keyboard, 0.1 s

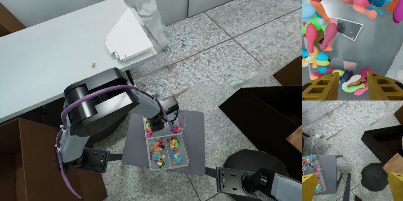R 382 244 178, 8 87 48, 99 -2 -14, 93. L -22 688 157, 0 100 1, 33 1 -95, 34. Camera 561, -6 92 38, 100 7 0

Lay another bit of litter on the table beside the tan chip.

L> f2
